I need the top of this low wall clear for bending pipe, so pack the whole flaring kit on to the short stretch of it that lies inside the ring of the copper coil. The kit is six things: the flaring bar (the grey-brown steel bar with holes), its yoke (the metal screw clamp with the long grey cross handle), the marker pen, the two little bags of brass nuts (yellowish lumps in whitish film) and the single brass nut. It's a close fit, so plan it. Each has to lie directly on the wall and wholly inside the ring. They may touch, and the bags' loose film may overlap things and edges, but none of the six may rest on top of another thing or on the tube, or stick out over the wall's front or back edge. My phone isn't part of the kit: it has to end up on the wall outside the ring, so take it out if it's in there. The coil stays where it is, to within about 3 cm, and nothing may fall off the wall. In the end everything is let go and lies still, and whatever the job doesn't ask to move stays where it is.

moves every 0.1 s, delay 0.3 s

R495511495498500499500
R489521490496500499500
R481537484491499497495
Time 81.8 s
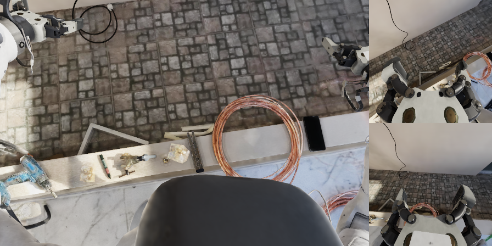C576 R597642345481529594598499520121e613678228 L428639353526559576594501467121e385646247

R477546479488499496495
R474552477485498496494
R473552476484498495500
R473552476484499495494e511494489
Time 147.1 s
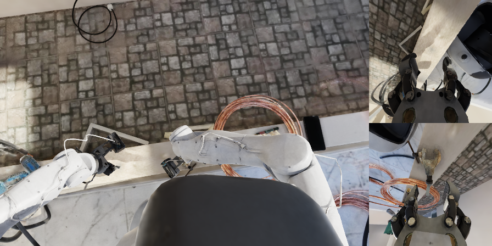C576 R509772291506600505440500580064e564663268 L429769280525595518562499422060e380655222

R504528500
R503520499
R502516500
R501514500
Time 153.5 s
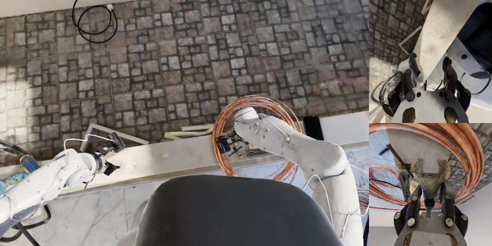C576 R563789309508600504462500593046e585665263 L429769280525595518562499422060e380655222

R501509499
R501508499
R501508499
R501508499
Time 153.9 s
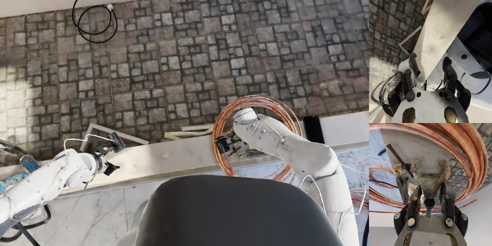C576 R563792309508600503462500593046e582668263 L429769280525595518562499422060e380655222

R501505498
R501502498
R501501499500501499514
R501501499500501499510
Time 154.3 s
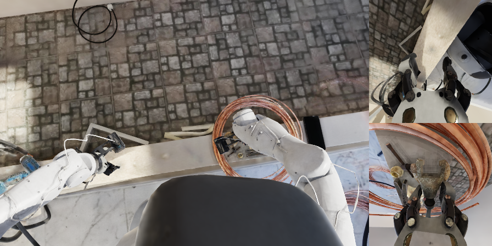C576 R563794309508600503462500593046e580670262 L429769280525595518562499422060e380655222

R500501499499500500508
R500502497
R501502497
R501502496
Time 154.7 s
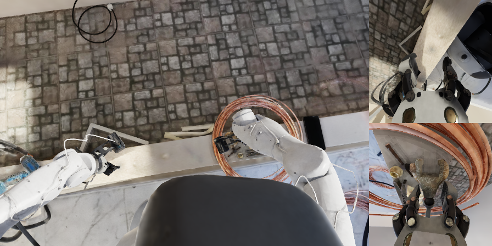C576 R563794310508600504463500593055e580670262 L429769280525595518562499422060e380655222

R501502496
R501502496
R502502497
R502502497
R501502497
R501502497
R501502497
R501502497
R501502497
R501501498
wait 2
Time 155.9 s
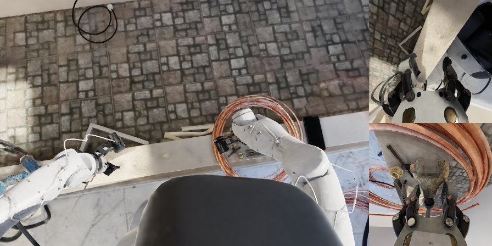C576 R563794309508600503463500593055e579670262 L429769280525595518562499422060e380655222

hold
R500491499
R499482499
R496465501501500501509
R494453501501500501509
R493445502500500501510
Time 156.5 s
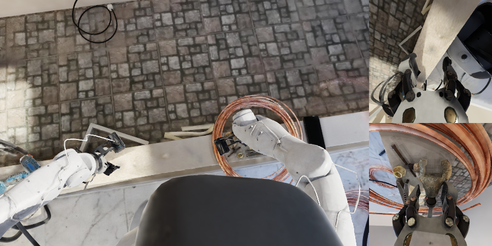C576 R563793308509600502463501593055e582668262 L429769280525595518562499422060e380655222

R492442502500500501505
R500442502500501504507
R508443502499501507505
R526452504497504511507
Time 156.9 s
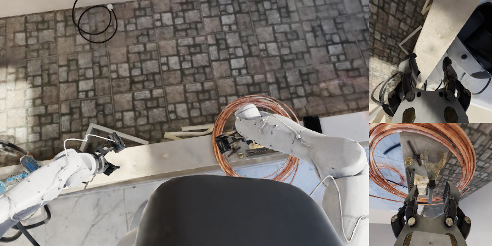C576 R562772307509600502463502593067e596655264 L429769280525595518562499422060e380655222

R535460505495506515505
R542471506495507514505e531475481
R538477507496507514500e521479486
R533483506497505510500
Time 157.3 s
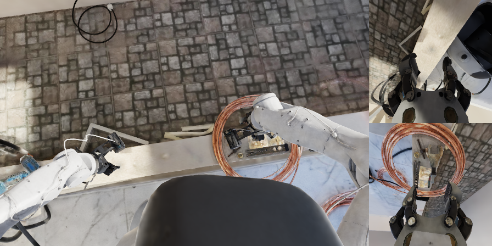C576 R570753306494600496467502594075e609643259 L429769280525595518562499422060e380655222

R527487505498504507500
R513493503499502504500
R506498502e499494501
Re497495503
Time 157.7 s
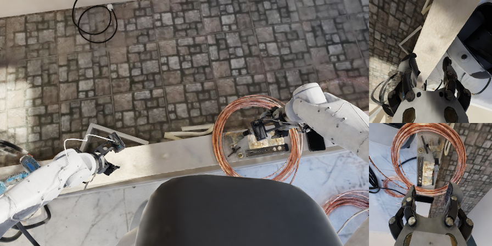C576 R581747307477597492473501596077e617637254 L429769280525595518562499422060e380655222

hold
R499499501
R498499501
hold
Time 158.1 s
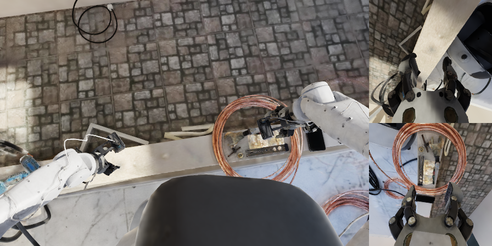C576 R583746307476597492474501597077e617635253 L429769280525595518562499422060e380655222

hold
hold
hold
hold
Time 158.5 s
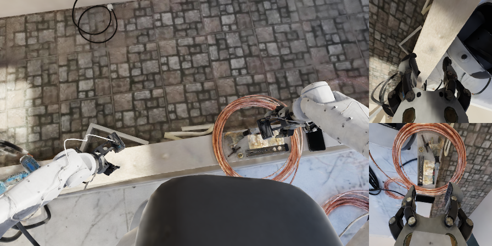C576 R583746307475597492474501597077e617635253 L429769280525595518562499422060e380655222

hold
hold
hold
hold
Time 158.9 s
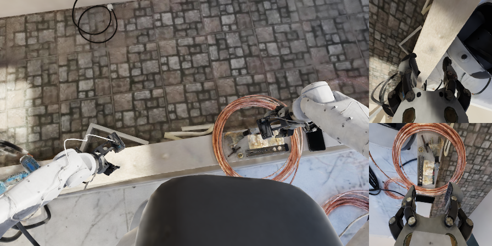C576 R583746307475597492474501597077e617635253 L429769280525595518562499422060e380655222

hold
hold
hold
hold
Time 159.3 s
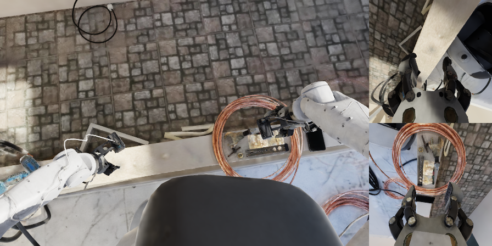C576 R583746307475597492474501597077e617635253 L429769280525595518562499422060e380655222

done
